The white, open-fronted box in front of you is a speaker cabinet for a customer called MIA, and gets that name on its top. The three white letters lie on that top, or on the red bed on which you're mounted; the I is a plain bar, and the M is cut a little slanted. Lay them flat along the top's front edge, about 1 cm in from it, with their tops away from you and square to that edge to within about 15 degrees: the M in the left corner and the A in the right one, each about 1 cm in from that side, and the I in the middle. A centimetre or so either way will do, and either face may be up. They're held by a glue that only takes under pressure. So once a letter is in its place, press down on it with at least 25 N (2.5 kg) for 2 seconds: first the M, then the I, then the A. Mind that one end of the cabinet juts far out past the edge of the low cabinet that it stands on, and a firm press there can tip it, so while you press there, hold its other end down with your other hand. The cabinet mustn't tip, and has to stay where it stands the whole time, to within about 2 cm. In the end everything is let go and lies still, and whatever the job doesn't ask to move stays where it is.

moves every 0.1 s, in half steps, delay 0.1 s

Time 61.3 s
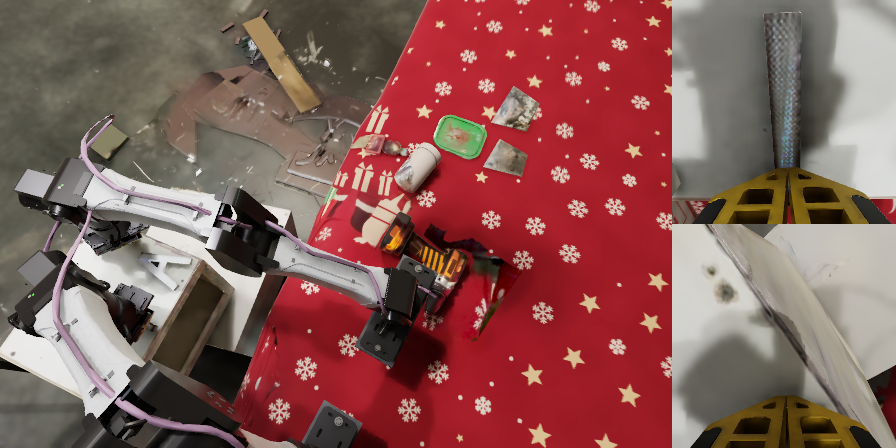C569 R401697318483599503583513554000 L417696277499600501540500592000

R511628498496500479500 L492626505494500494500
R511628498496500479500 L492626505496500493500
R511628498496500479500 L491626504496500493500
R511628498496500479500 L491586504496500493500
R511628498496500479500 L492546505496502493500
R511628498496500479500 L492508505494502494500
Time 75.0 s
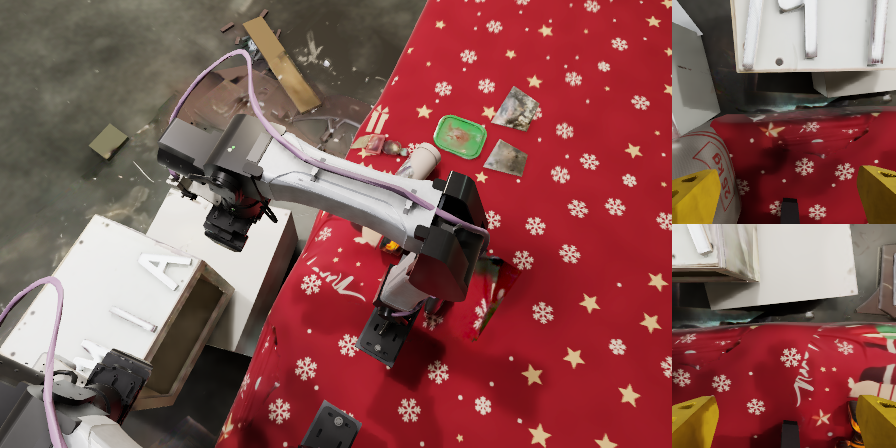C569 R464664316479597509539500592070 L424666247478597509540500592070

hold
hold
hold
hold
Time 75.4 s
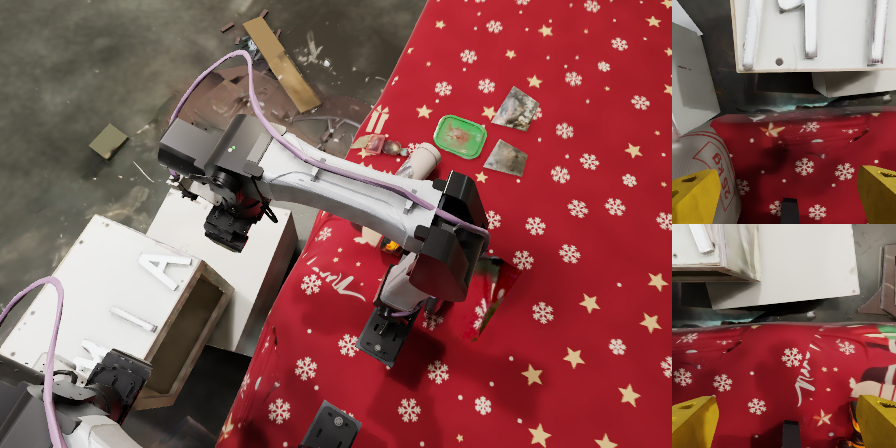C569 R464665316478597509539501592070 L424666247478597509540500592070

hold
hold
hold
hold
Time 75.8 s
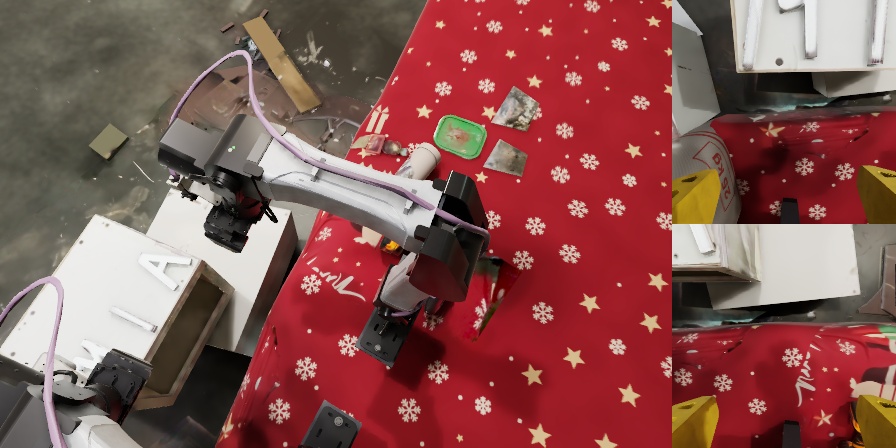C569 R464665316478597508539501592070 L424666247478597509540500592070

hold
hold
hold
hold
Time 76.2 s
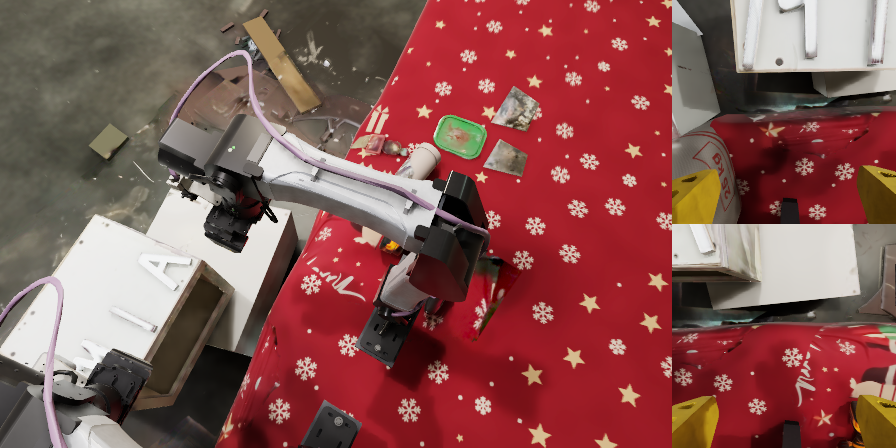C569 R464665316478597508539501592070 L424666247478597509540500592070

hold
hold
hold
hold
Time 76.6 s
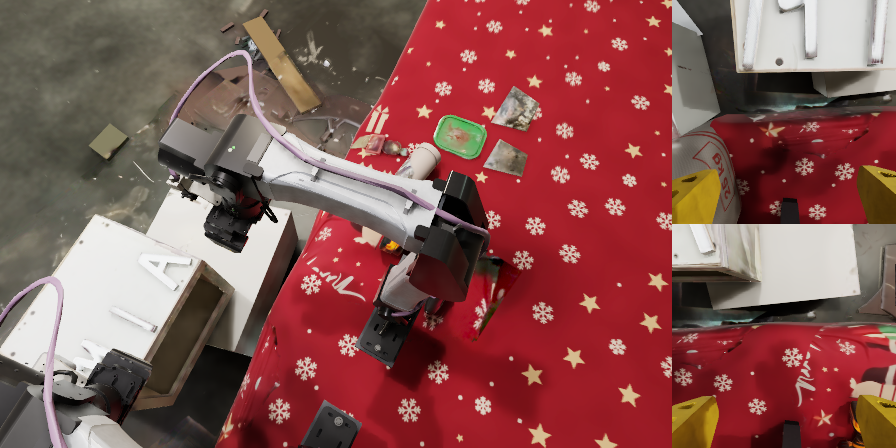C569 R464665316478597508539501592070 L424666247478597509540500592070

done
